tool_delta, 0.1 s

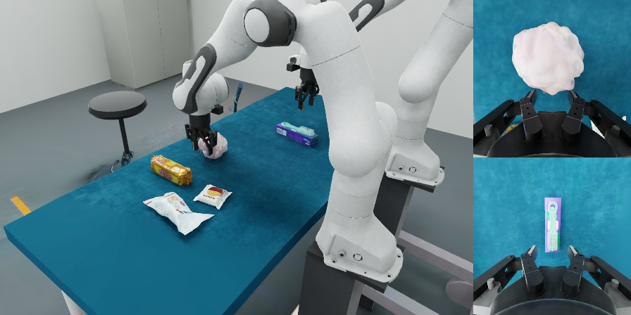R 276 546 1300, 0 100 0, 71 0 71, 60. L -127 651 1125, 3 100 0, 80 -2 -60, 60. Camera 712, 0 52 85, 100 0 0

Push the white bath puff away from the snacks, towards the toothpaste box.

R500500500500500500501 L511494510503499501500
